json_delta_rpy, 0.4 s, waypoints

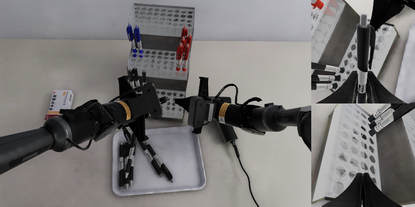R 419 -40 74, 44 79 -42, 76 -8 64, 0. L 359 53 146, 60 -39 -70, -80 -33 -50, 10. Camera 12 5 718, 52 4 -85, 4 -100 -2

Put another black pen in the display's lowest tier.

{"right": {"position": {"x": -0.8, "y": 1.1, "z": -12.1}, "rotation": {"roll": 0.3, "pitch": 0.3, "yaw": 0.1}}, "left": {"position": {"x": 16.2, "y": 33.6, "z": 20.8}, "rotation": {"roll": -19.2, "pitch": -2.2, "yaw": 10.1}, "grip": 0.00}}
